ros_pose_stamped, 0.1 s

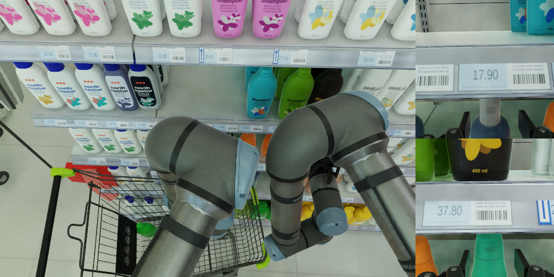R 591 -304 -81, 99 0 -17, 0 -100 0, 53. L 592 -5 -79, 98 0 -18, 0 -100 0, 56. Camera 72 1 749, 52 5 -85, 5 -100 -2
right_pose: {position: {x: 0.5910, y: -0.3035, z: -0.0812}, orientation: {x: 0.764, y: -0.001, z: 0.645, w: 0.001}}
right_gripper: {position: 0.0526}
left_pose: {position: {x: 0.5917, y: -0.0048, z: -0.0790}, orientation: {x: 0.767, y: -0.001, z: 0.642, w: 0.002}}
left_gripper: {position: 0.0559}

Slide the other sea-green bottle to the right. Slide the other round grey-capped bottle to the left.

right_pose: {position: {x: 0.6089, y: -0.3019, z: -0.0917}, orientation: {x: 0.740, y: -0.002, z: 0.673, w: 0.000}}
left_pose: {position: {x: 0.6104, y: -0.0019, z: -0.0915}, orientation: {x: 0.741, y: 0.000, z: 0.671, w: 0.003}}
